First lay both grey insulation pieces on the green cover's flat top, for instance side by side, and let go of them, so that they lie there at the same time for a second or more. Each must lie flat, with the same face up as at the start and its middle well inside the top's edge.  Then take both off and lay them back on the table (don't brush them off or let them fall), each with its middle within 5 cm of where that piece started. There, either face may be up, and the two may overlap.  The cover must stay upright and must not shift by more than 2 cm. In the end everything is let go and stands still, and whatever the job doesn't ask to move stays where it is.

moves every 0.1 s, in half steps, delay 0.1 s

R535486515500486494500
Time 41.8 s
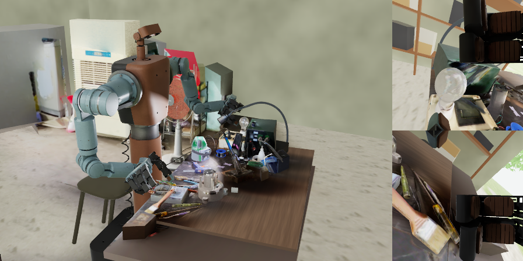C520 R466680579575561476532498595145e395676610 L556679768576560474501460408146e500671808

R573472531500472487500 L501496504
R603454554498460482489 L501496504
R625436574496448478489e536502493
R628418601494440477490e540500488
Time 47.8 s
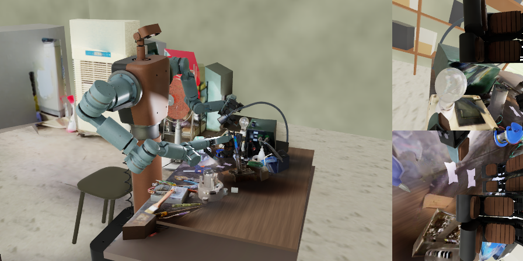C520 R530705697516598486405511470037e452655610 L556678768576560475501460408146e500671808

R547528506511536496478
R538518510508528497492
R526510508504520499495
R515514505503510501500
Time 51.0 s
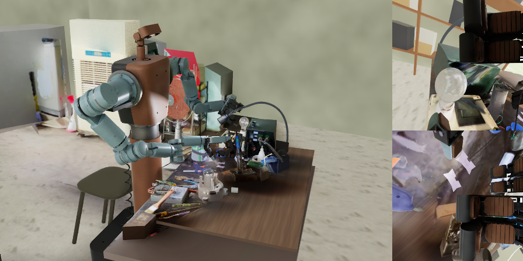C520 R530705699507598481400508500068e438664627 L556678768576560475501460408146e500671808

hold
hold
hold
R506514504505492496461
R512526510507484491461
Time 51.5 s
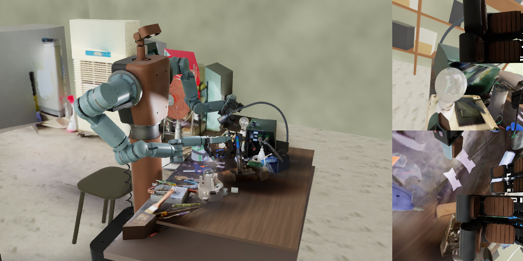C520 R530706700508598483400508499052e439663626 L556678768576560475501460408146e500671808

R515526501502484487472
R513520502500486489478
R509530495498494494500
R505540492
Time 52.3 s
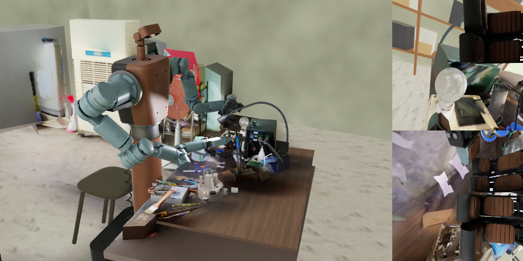C520 R532707703516598492402515488005e446660622 L556678768576560475501460408146e500671808

R497550492476446487500
R493550486474446486500
R500500500500500500500
R500500500500500500500
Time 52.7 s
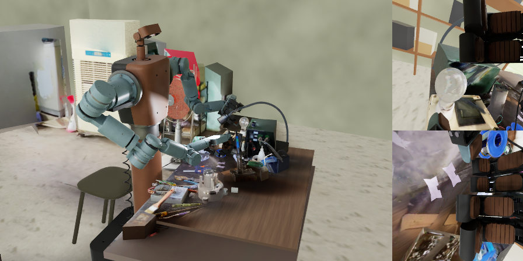C520 R533704705520598490406517472005e453653619 L556678768576560475501460408146e500671808

R484520521513484506500
R506510494494496496500
R503500497
hold
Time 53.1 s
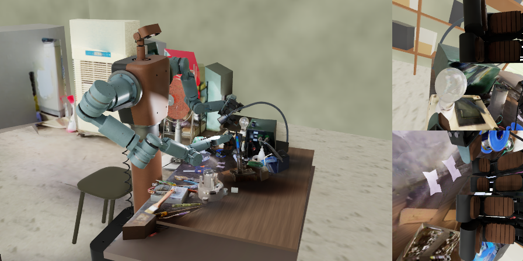C520 R532705706520598493406517469005e454653618 L556678768576560475501460408146e500671808

hold
hold
R500500466
R502500434500504500500
R502516434498526501500
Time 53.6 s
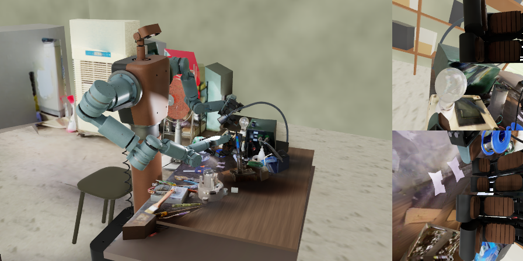C520 R532705702520598494406517469005e452654615 L556678768576560475501460408146e500671808

R496530446501542502500
R485530471506532506500
R490522484502522506500
R497518492501512502500
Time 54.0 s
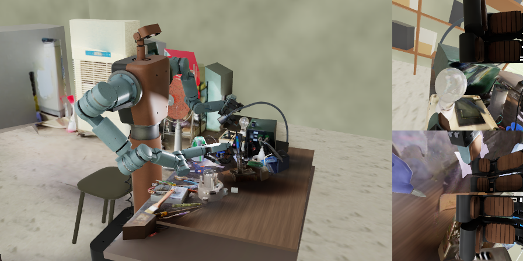C520 R531710691517598488402516492005e444663613 L556678768576560475501460408146e500671808

R496522501
R500516500
R500510500
R496508501491478499500
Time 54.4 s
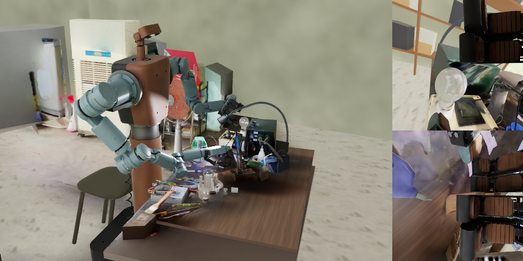C520 R531714690516598488401515496005e443663615 L556678768576560475501460408146e500671808

R492504503483456495500
R496500495482452492500
R495502493480452490500
R496500495481452488500
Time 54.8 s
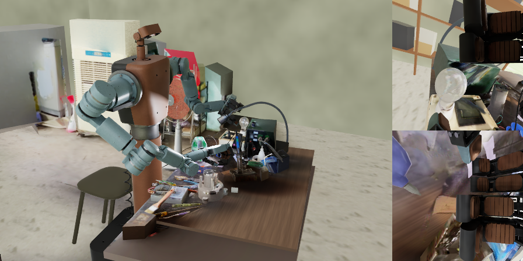C520 R529713693523596487408517464005e453655608 L556678768576560475501460408146e500671808

R497498497483452487500
R501490496488476491500
R502482495497500497500
R500488494511534507500
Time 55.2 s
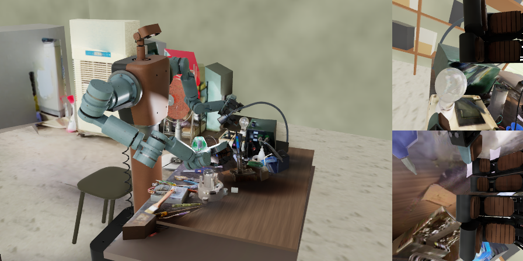C520 R528713692532593484421517442004e459647607 L556678768576560475501460408146e500671808

R499498492519560512500e412600487
R486508497527566516500e384616531
R487508498530570513500
R486512503519540510500
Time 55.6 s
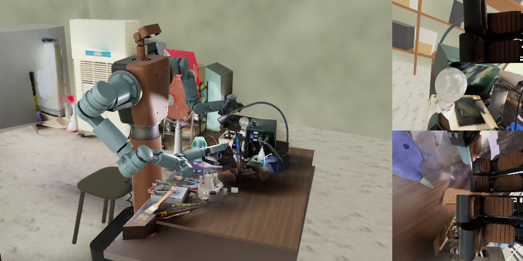C520 R529712689521596483403518483004e444662607 L556678768576560475501460408146e500671808

R488512509508510505500
R500508500
R500510500
R501508502491478499500
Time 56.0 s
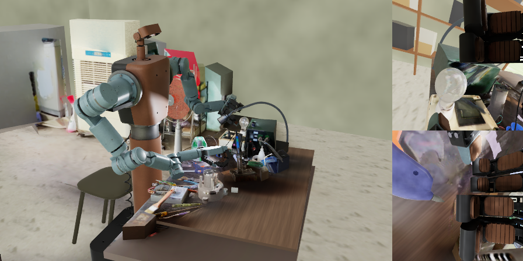C520 R528714689516598488401516496005e439666613 L556678768576560475501460408146e500671808

R501506504484456497500
R508500497482452492500
R506498498481452490500
R506500498479452488500
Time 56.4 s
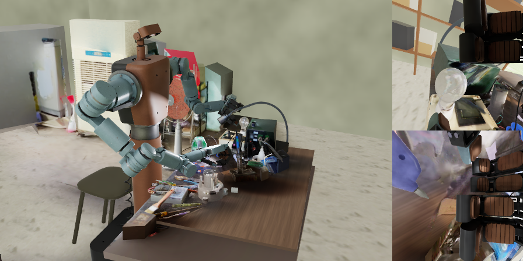C520 R527713692523596487408517464005e450657607 L556678768576560475501460408146e500671808

R506498498480450486500
R506494498488472490500
R507488495494496496500
R499486498
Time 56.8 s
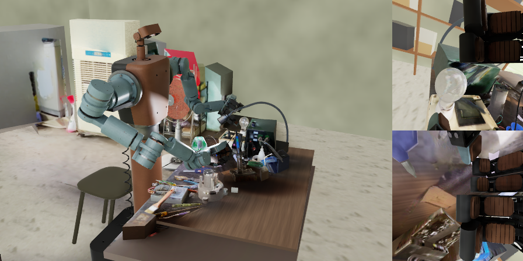C520 R527713692533593484422517440005e460646606 L556678768576560475501460408146e500671808

R502484499
R501484496504518505522
R501484491506536511522
R495486493510540516532
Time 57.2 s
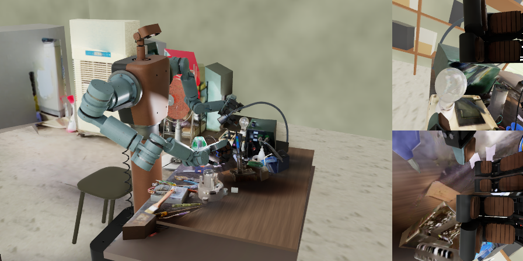C520 R529709691530593481416517448019e457648603 L556678768576560475501460408146e500671808

R494484496512542515524e415588512
R492486496512542515532e395594546
R491486499512540517525
R491494503511524513510
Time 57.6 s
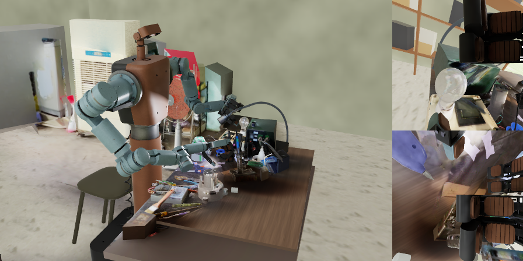C520 R529706687516596476403511478064e441664606 L556678768576560475501460408146e500671808

R491500510511506507500
hold
hold
hold
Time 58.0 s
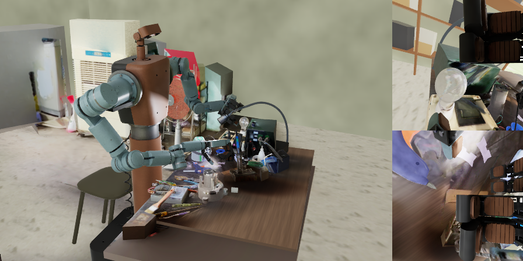C520 R528706689510598481402507484069e435668612 L556678768576560475501460408146e500671808

hold
R507506508500514500500
R514510516500528500500
R502510518503518501500
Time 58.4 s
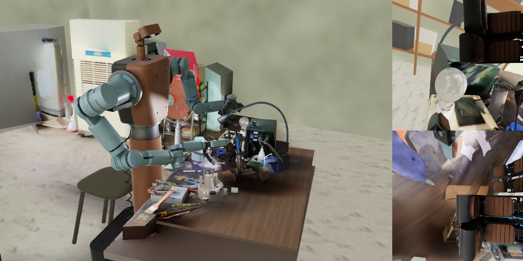C520 R530706689510597479401509492069e434669615 L556678768576560475501460408146e500671808

R497510510
R501506502
hold
hold
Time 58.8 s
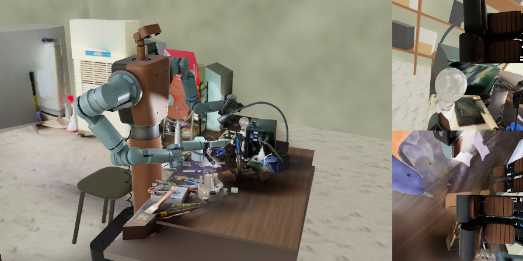C520 R529708691508598480400508497069e433668621 L556678768576560475501460408146e500671808

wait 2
R498502501
R498504501
R499510498
R499516498
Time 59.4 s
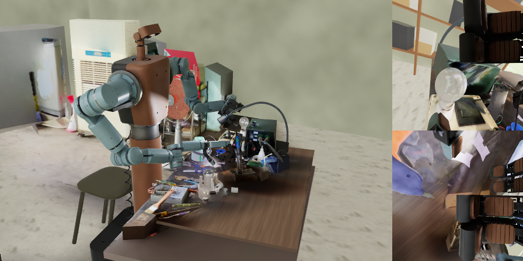C520 R529708691509598480400508497069e433668621 L556678768576560475501460408146e500671808

R499514496
R496510495
R494506496501498497496
R494504496501496496500
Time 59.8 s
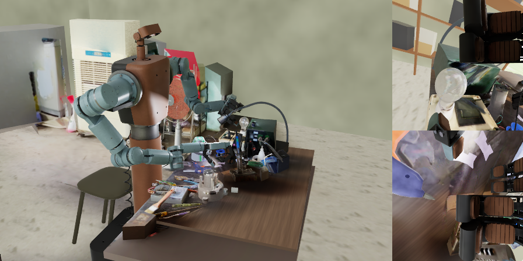C520 R529710691509598481400509497067e433668620 L556678768576560475501460408146e500671808

R492504496500496494493
R493502498501498491494
R495504498499498492493
R493504498500496494495
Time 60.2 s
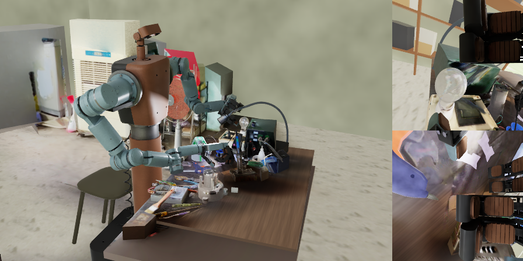C520 R528710691515597483401514495057e434668617 L556678768576560475501460408146e500671808

R495502498501496496492
R497504497499496496494
R496504499501496496493
R496504499501498496495
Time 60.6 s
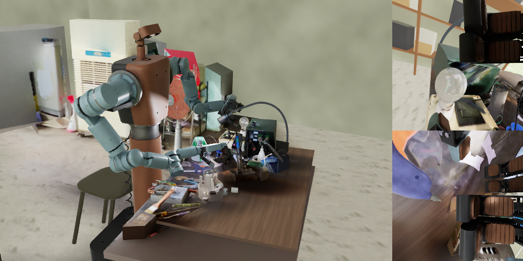C520 R527711690519597484402518492045e434668615 L556678768576560475501460408146e500671808

R499504498
hold
hold
hold
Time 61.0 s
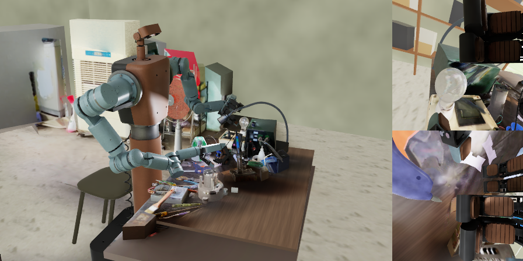C520 R526711690520597484402519492041e434668614 L556678768576560475501460408146e500671808

hold
R497502499499498503495
R497504499499496503495
R496506501500494500491
R496506499499492498492
R504504499499492496490
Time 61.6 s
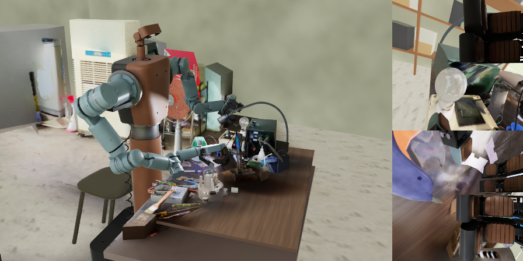C520 R526712691520597485402519488032e436668613 L556678768576560475501460408146e500671808

R511500500498492494492
R513498500498496494488
R515498499497500499490
R514498503498500501488
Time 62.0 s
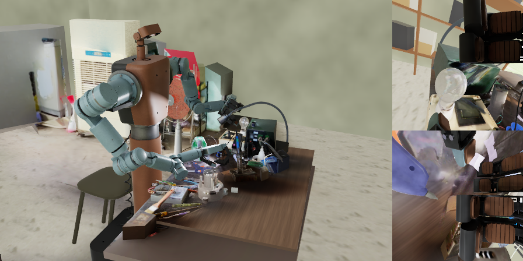C520 R528712690524596485404522485013e439666612 L556678768576560475501460408146e500671808

R515498505500498500488
R510494503
R502486499
R498482501
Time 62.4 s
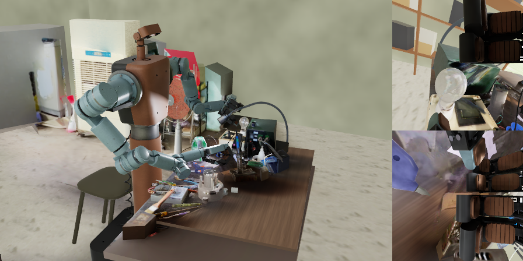C520 R530711691524596484404522484000e441665613 L556678768576560475501460408146e500671808

R499480503
R498490501
hold
hold
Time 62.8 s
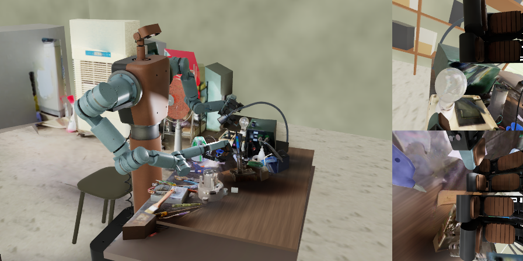C520 R530708691525596484404522484000e440665612 L556678768576560475501460408146e500671808

hold
hold
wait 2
R480486503498488501500
R459474504497474503500
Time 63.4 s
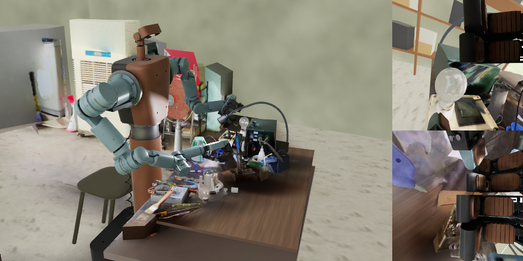C520 R529708692524596485404521482000e441664609 L556678768576560475501460408146e500671808

R446460503493466505500
R434450505491458503500
R443424512496466508500
R457406516495476510500
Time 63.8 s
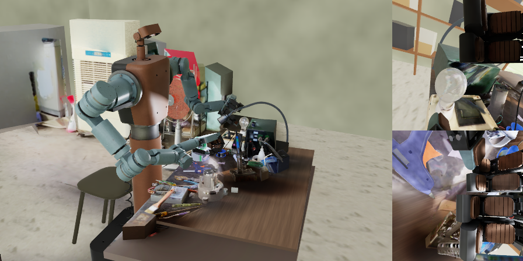C520 R516698693523596487412515456000e444661596 L556678768576560475501460408146e500671808

R460400536497478516500
R468402548498478518500
R483436570496472518500e558460554
R496472584486466516500
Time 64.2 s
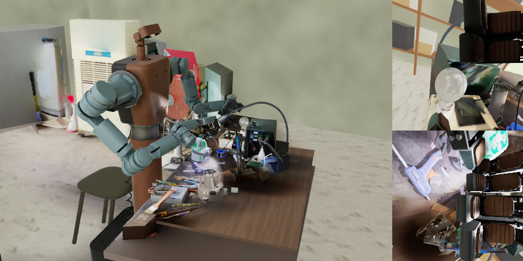C520 R508679702513598487421503439000e447659600 L556678768576560475501460408146e500671808

R491496593484466521500
R488504602487466517500
R486512579495480510500
R487522552
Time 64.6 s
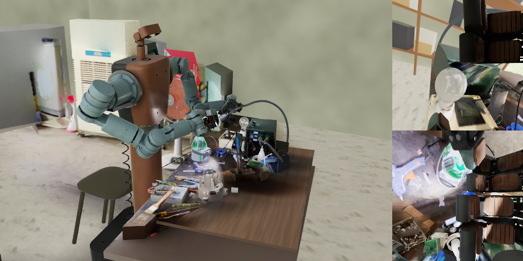C520 R507679721507597478439487422000e457648619 L556678768576560475501460408146e500671808

R492516524
R496502506e504494499
Re507494495
hold
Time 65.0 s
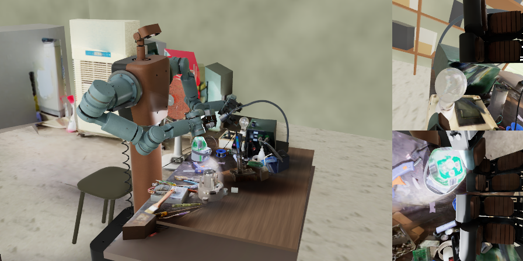C520 R505681726505598479440487421000e456647625 L556678768576560475501460408146e500671808

hold
hold
hold
hold
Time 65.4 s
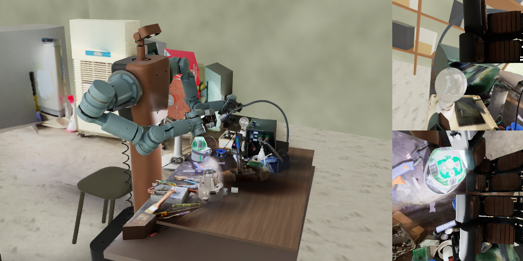C520 R505681726506598479440487421000e457647625 L556678768576560475501460408146e500671808

R503502490493506492500
R505502483488512483500
R506512487491504486500
R504520494
R498516501
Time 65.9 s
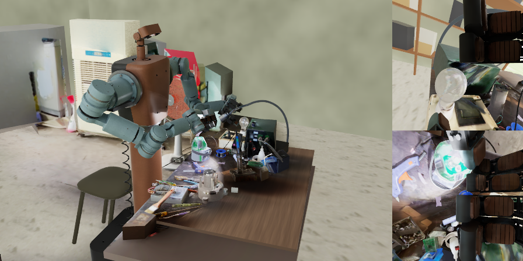C520 R506683723513595473435487425000e459646621 L556678768576560475501460408146e500671808

R498512501
R498504501501502502514
R500498500501502502506
R502498499500500500505
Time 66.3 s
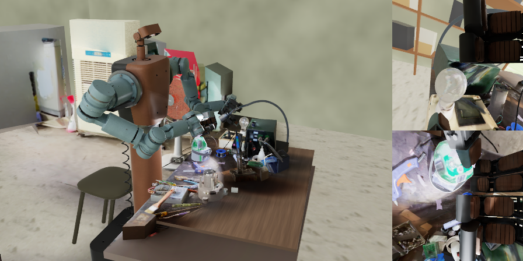C520 R506685723510596473434486426005e458647621 L556678768576560475501460408146e500671808

R500496500
R500494500500500500513e510488492
R500492500499498498511e512486491
R499486498499498498513
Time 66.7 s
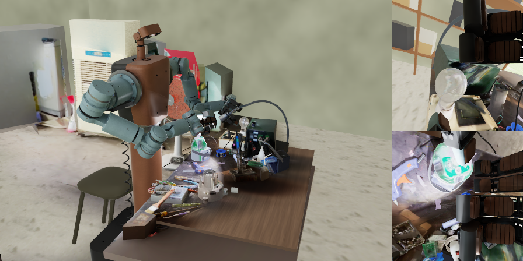C520 R506683724511596473435486425015e459646621 L556678768576560475501460408146e500671808

R500480500500500500510
R499482492510508492526
R496486484520514484523
R494490479522514484531
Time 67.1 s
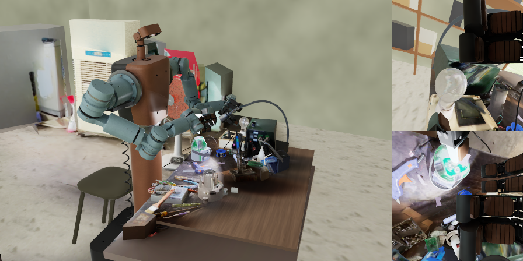C520 R506679723514597478431494428042e460645616 L556678768576560475501460408146e500671808

R493490481522516486524
R496498489510508492509
R496502495
hold
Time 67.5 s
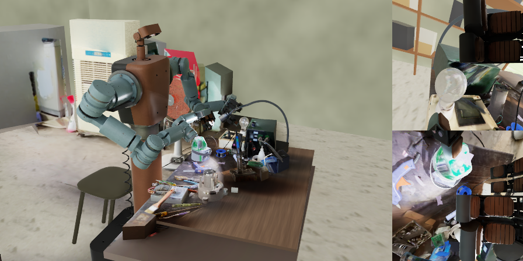C520 R505678720520597488426508433069e456650608 L556678768576560475501460408146e500671808

Re494506502
Re495508504
Re495508504
R486496473
R474490446
R478482451499504503500
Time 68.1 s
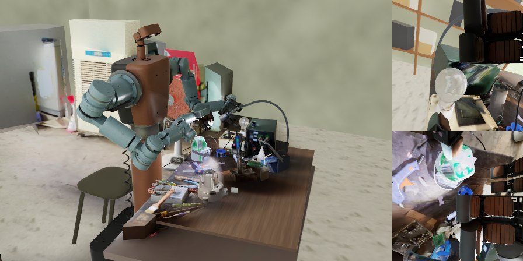C520 R502677716521597489427508432069e455652605 L556678768576560475501460408146e500671808

R506488451498518505500e436562517
R521486429495530510500
R527494416495534510500
R533504420496536508500
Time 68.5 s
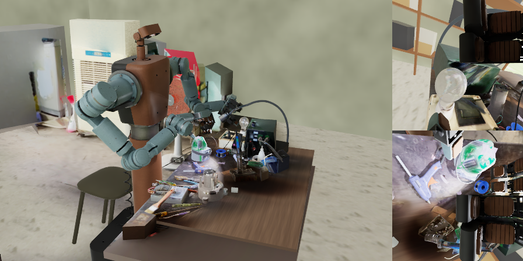C520 R504675701513598482417501445069e441665606 L556678768576560475501460408146e500671808

R530550442496526499500
R528584466500516489500
R536598481501512491500
R549594495502508493500
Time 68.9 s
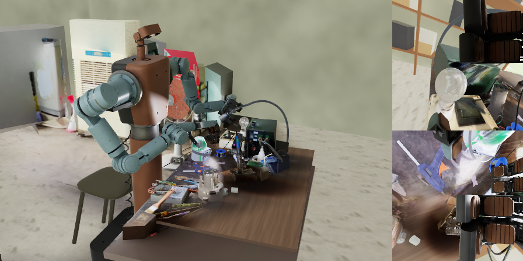C520 R511686691512597480408504461069e433669606 L556678768576560475501460408146e500671808

R566572517503504497500
R581554535504502499500e586448520
R566532529
R547520517499500496500
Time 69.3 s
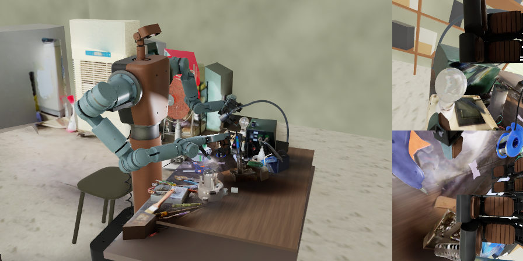C520 R525701695513598483407506464070e442664606 L556678768576560475501460408146e500671808

R523510511
R505502502
hold
hold
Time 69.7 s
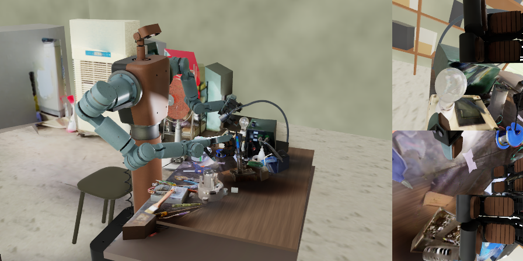C520 R530703697514597483407507464070e448660610 L556678768576560475501460408146e500671808

hold
R506510504501496496480
R512518510502494493480
R519528512498492490465
R523532517500490487468
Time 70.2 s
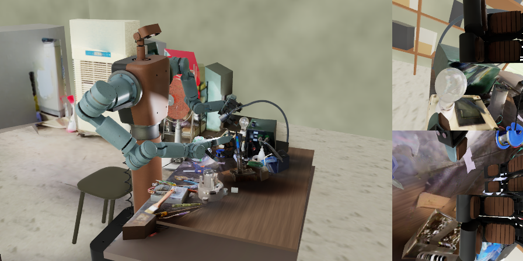C520 R532706699518597485408511461035e450657612 L556678768576560475501460408146e500671808

R519524512498492490486
R512516509498494494490e515478537
R505516509e507482538
R501520508
